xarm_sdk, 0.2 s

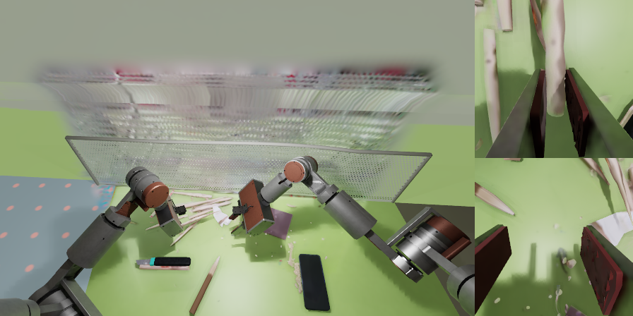R 445 16 112, -9 57 -82, 99 17 1, 48. L 469 221 62, 7 -15 -99, -88 -47 1, 12. Base. Camera 61 -1 814, 71 1 -71, 1 -100 -1
right.set_servo_cartesian([445.4, 16.1, 111.8, 179.2, -35.3, 100.2])
right.set_gripper_position(483)
left.set_servo_cartesian([468.7, 220.8, 61.9, 179.5, -9.8, -61.7])
left.set_gripper_position(123)
base.move(0.0, 0.0, 0.0)

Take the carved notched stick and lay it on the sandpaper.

right.set_servo_cartesian([445.5, 16.0, 111.8, 179.2, -35.3, 100.2])
right.set_gripper_position(480)
left.set_servo_cartesian([447.1, 142.9, 65.4, 179.3, -9.8, -72.5])
left.set_gripper_position(0)
